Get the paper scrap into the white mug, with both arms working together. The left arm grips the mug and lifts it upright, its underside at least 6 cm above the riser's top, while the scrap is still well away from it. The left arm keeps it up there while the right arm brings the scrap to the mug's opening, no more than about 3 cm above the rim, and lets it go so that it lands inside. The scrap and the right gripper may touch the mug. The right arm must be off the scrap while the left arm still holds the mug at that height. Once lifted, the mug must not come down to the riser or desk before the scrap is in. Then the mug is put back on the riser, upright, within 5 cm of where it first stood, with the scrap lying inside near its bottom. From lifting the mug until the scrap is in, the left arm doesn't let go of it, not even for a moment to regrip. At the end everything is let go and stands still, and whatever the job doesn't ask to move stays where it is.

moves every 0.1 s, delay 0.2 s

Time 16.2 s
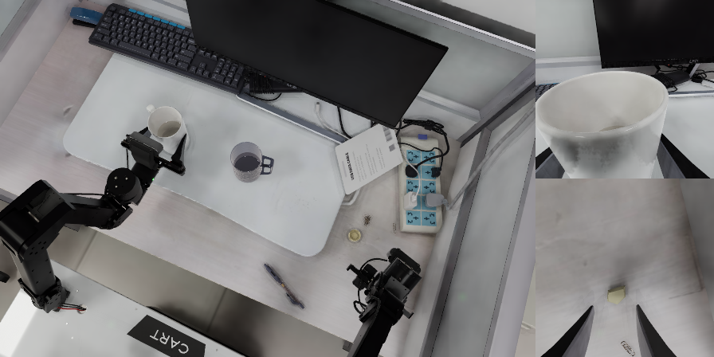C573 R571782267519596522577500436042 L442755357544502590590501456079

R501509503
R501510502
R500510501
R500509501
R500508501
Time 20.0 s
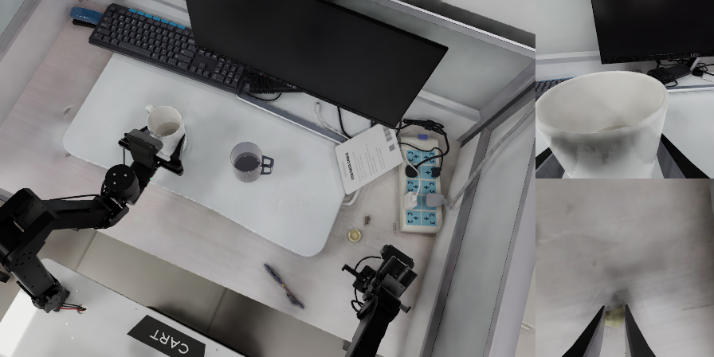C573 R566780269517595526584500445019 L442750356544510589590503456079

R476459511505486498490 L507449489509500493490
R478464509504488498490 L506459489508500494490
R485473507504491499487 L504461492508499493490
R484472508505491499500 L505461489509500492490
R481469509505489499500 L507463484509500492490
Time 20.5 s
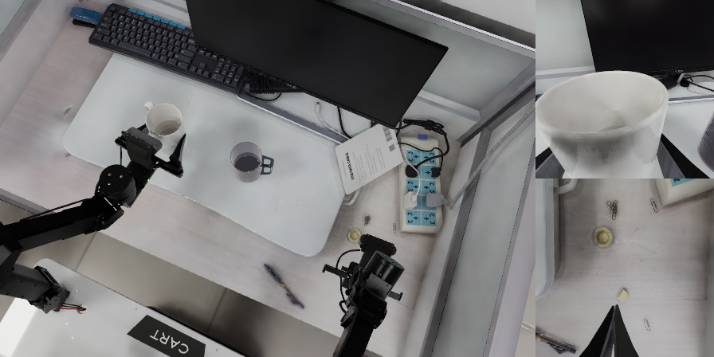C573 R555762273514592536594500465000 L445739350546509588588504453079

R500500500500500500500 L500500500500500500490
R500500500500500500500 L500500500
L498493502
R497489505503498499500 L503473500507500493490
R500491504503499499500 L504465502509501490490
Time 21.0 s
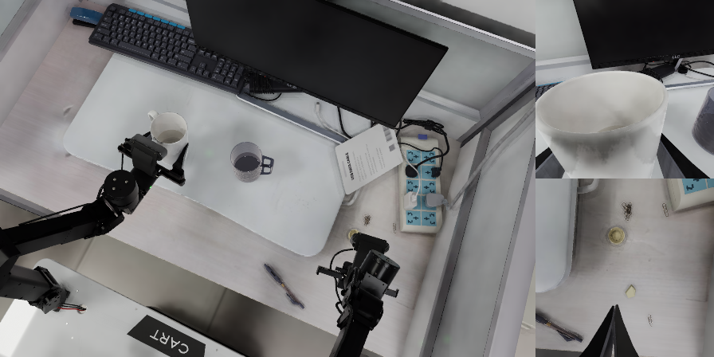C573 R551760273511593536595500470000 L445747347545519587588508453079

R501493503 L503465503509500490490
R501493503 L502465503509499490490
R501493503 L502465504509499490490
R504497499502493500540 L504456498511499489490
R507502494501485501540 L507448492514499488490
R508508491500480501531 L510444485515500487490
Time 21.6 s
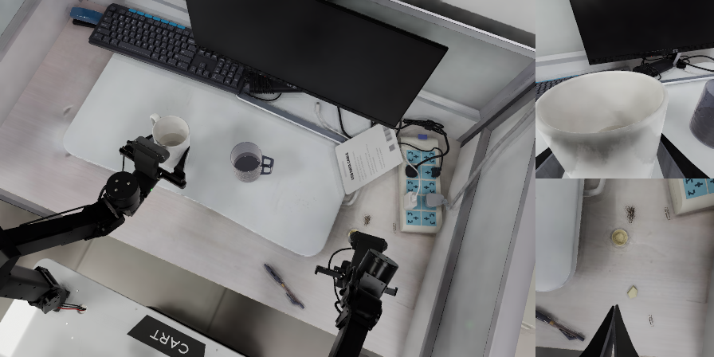C573 R551760273510592537596500473010 L446746346546519587587508452079

R507512490499478500512 L511446481514500487490
R505515492499477500500 L512450477512499488490
R505516492500477500500 L512453474511499489490
R504517493500478500500 L512457471510500489490
R502515495500481500500 L511461472509500489490
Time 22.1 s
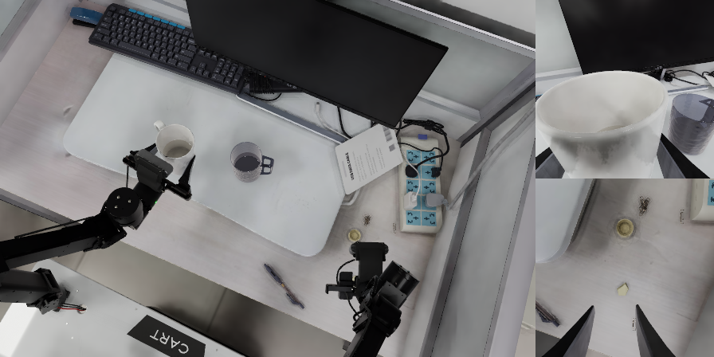C573 R556765269498593537600501503041 L453737335549509587586509450079

R501511497500485500500 L509464478508499489490
R500508498500488501500 L506467483507498489490
R500507499500490501500 L504469486506498489490
R500505500501492500500 L503470488505499489490
R500503500501494500500 L503471490504499489490
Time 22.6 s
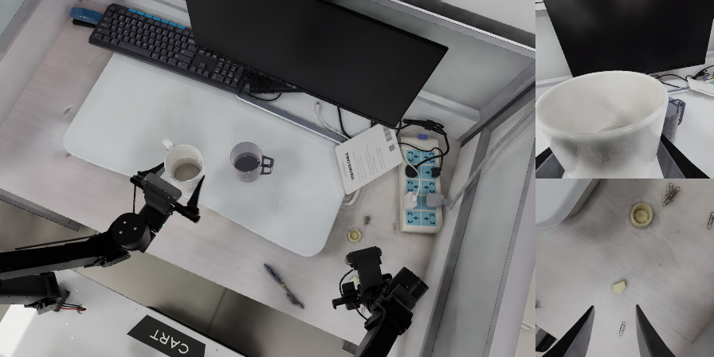C573 R557772266490594533597502525041 L458734324550505586586511449079

R500502501501495501500 L502471492504499489490
R500503501501496501500 L502471494504499489490
R500502501501496501500 L502472495504499489490
R500502501501496501500 L502472494504499489490
R500502501501497501500 L502472494504499489490
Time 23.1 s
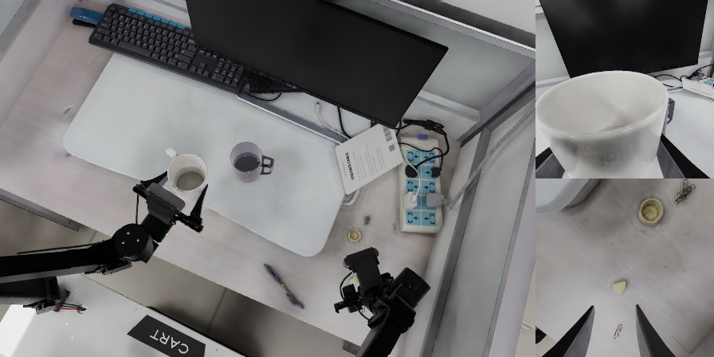C573 R557774266487594532595501532041 L460733319551505586585511449079

L502472496504499489490
R499498501 L500472500504499489490
R499498501 L499472501504499489490
R499498501 L499472502504499489490
R499498502 L500473502504499489490
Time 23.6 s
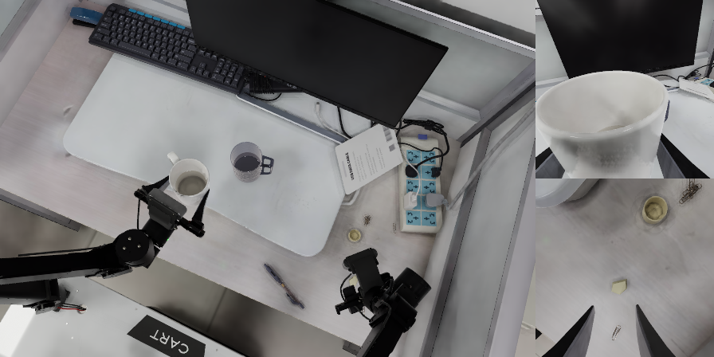C573 R557775265487594532594502535041 L461733317551505586585511448079

R499498502 L500473501504499489490
L500473501503499489490
L499473502503499489490
L499473502503499490490
L499473501504499490490
L500473501504499490490
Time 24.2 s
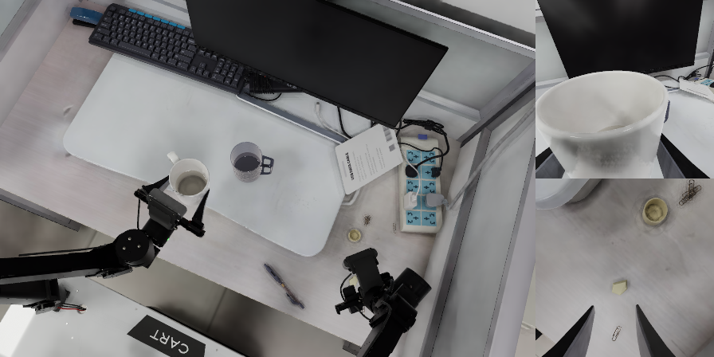C573 R557774266486594532594502535041 L461733317551504586585511448079

L499472501503499489490
L499472502503499489490
L499473502503499489490
L500500500500500500490
hold
L500494500
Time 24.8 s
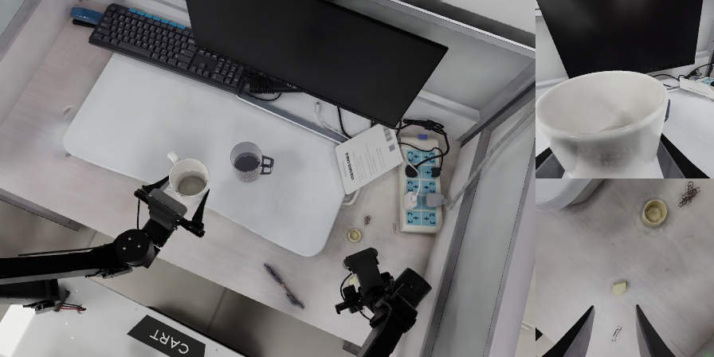C573 R557774266486593533594502535041 L461734317551506586585513448079

L501480502502500492490
L502475502503499489490
L502475501503499490490
L501474502503499489490
L501474503503499490490
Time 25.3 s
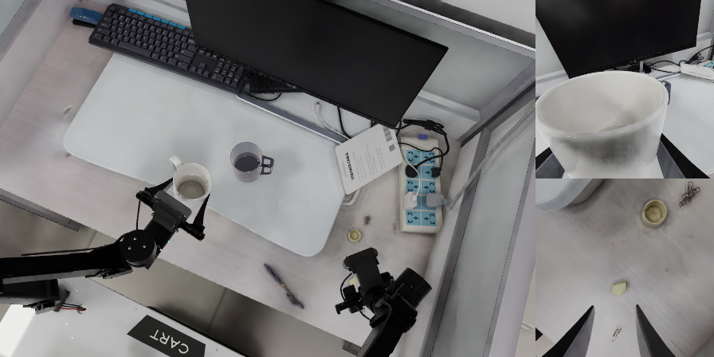C573 R557774266486593533594502535041 L461740317551512585583518447079

R500511500 L501462502503497483490
R500519500502500500500 L501453501503496479490
R500518499 L500452502503496478490
R500514504 L499458503503496480490
R499513508 L499465502503497483490
R497514507 L499468502503497484490
R498512506 L500469502503498485490
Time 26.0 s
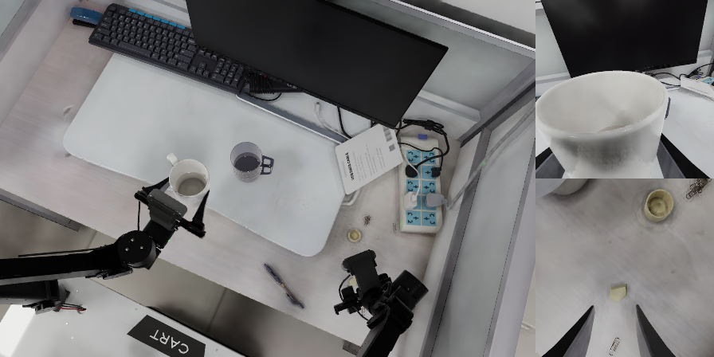C573 R557781267486593534594501535041 L461734317549506587587508451079

R499507504 L500471502503498486490
R499507502 L500473501503499488490
R499508501 L500475501503499488490
R499509501 L501477501503499488490
R499509502 L500478501503499488490
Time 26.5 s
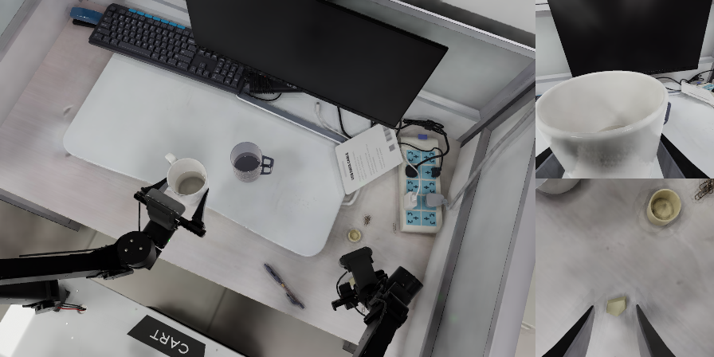C573 R556785268486593535594501535041 L461733317548505587587506452079

R499509501 L500478501503499489490
R499507501 L499476501503499489490
R500504500 L499476501503499489490
R499504499 L499476501503499489490
R499504499 L500476501503499489490
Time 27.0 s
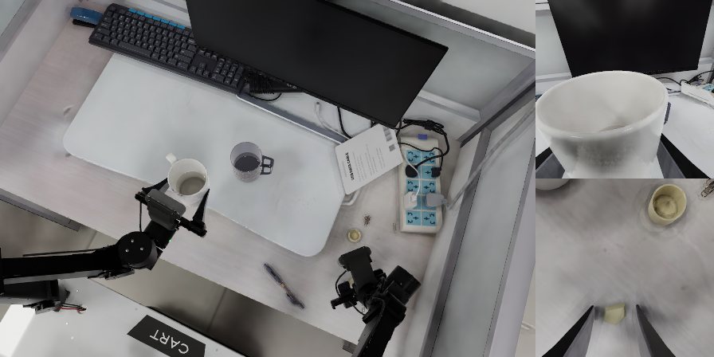C573 R556787269486592535593501535041 L461734317548504588587505452079

R499504499 L500476501503499490490
R499504498 L500476501503499490490
R499504498 L499475501503499489490
R499504499 L499475501503500489490
R499504499 L499475501503500489490
R499504498 L500475501503500489490
R499504499 L500474500503499489490
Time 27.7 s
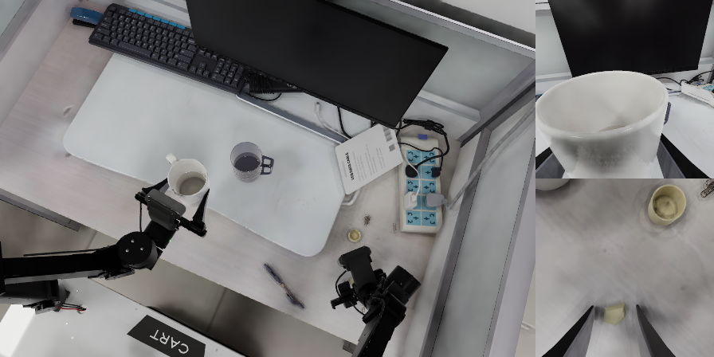C573 R556787269486592535593501535041 L461734317548504588587505452079

R499504499 L500474500503499489490
R499504498 L500474501503499489490
R500500500500500500500 L500500500500500500490
hold
L500495500
L502481501502500492490
L502476501503500490490
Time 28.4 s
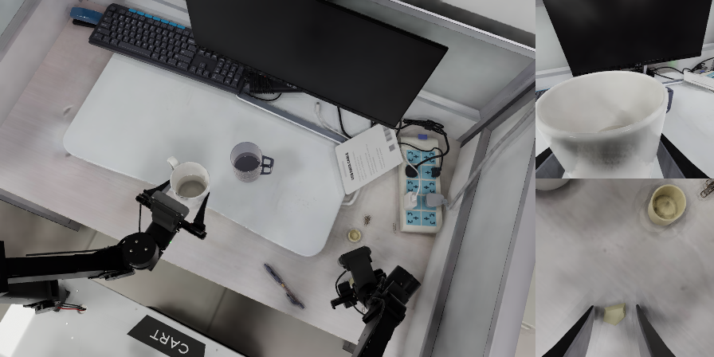C573 R556787269486592535593501535041 L460740317548511587586512451079

L502476502503499490490
L502475502503499490490
L501475502503499489490
R500502500500500500460 L504468489503496488490
R500502500500500500460 L507460477503493487490
R499503499500500500472 L508457473503491486490
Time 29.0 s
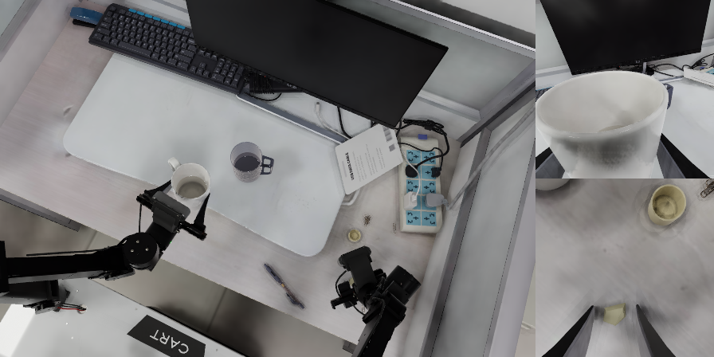C573 R557787269486592535593501535028 L461740315547511588587512452079

R499503499499500500480 L503464486503492487490
R500503499499500500480 L500474489502492489490
R500503499499500500480 L501478487501492489490
R500503498 L503477484501494488490
R500503498 L503477487501495488490
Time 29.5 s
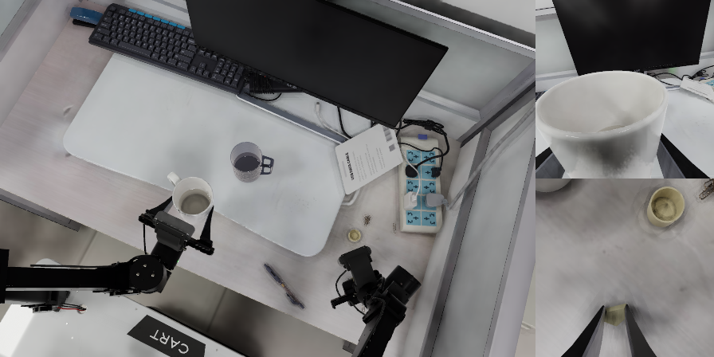C573 R557787270486592536593501536020 L464733305539506592591510460079

R500503498 L501479491501494489490
R499503498 L501480493501495489490
R500503498 L501482494500497489490
R500503498 L500483495500497489490
R500503498 L501485494500497490490
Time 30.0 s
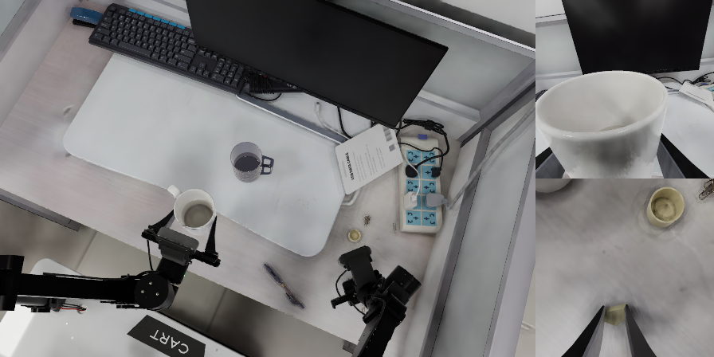C573 R557787270486592536593501535020 L465732300535503594593507465079

R500502498 L502486493500497490490
R500502498 L502485495500498490490
R500502498 L501484498500499491490
R500503498 L500484500500499491490
R500503498 L500484500499499491490
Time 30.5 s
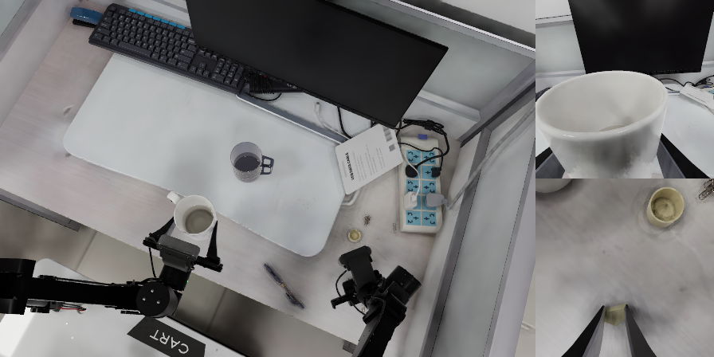C573 R557787270486592536593501535020 L465732298532501595595506468079

R500502499 L501484500499500491490
R500502499 L501485500500500492490
R500502498 L501484500500500492490
R500502498 L501484500500500491490
R500502499 L501485500499500492490
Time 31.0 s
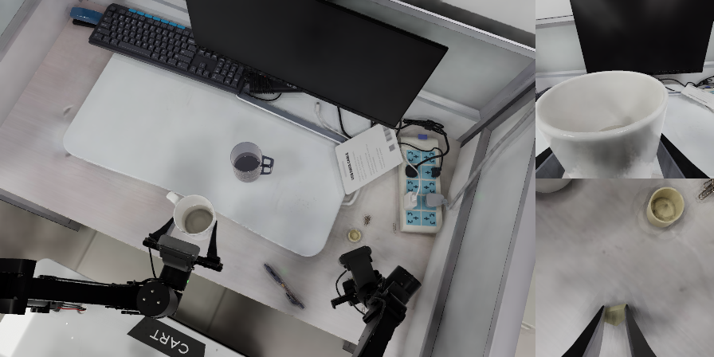C573 R557787270485592536594501535020 L465732298531501595595506469079

R500502498 L501485500499500491490
R500502498 L501486500499500492490
R500502499 L501484500500500491490
R500502498 L501484500500500491490
R500502498 L501484500500500491490
